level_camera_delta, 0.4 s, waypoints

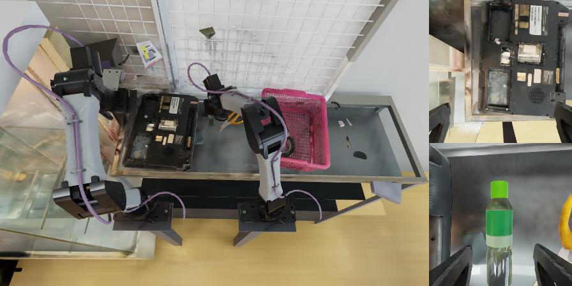R 11 845 601, -13 91 38, 99 14 1, 51. L -286 595 449, 2 89 46, 100 -1 -2, 90. Camera 896, 2 88 47, 100 -2 0

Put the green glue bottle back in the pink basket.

R491532506504502499501 L500500500
